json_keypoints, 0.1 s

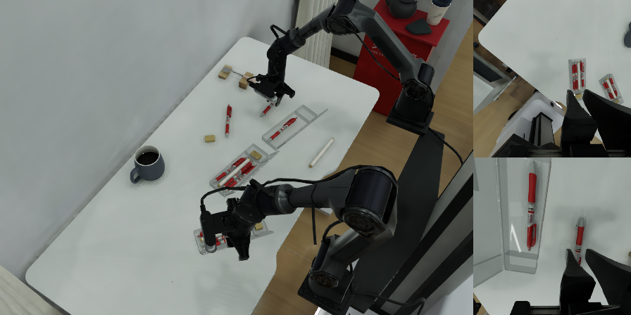R 418 -261 41, -1 2 -100, 100 -8 -1, 29. L 233 338 217, 25 3 -97, 67 -72 15, 24. Camera -26 742 1232, 30 -50 -82, -86 -51 0
{"right": {"points": [419.1, -263.0, 160.9, 393.6, -258.6, 41.1, 442.7, -262.8, 40.7]}, "left": {"points": [202.5, 333.9, 333.5, 247.5, 321.7, 220.7, 218.0, 353.5, 214.1]}}

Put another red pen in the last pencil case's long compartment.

{"right": {"points": [424.5, -266.6, 167.0, 399.4, -264.7, 47.1, 448.9, -268.7, 46.9]}, "left": {"points": [202.6, 333.8, 333.8, 247.6, 321.6, 221.0, 217.7, 353.8, 214.3]}}
